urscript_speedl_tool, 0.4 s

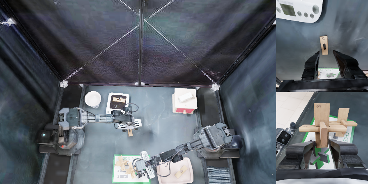R -3 1183 46, -70 67 -25, -31 3 95, 27. L -47 1216 295, 2 100 0, 99 -2 12, 49. Camera 1257, 0 90 43, 100 -1 0

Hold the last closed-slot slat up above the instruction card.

speedl(in_tool([-0.015, -0.002, 0.026, 0.01, 0.20, -0.06]), a=5) # right
rq_move(255) # right
speedl(in_tool([0.000, 0.001, 0.000, 0.00, 0.00, 0.00]), a=5) # left
rq_move(60) # left
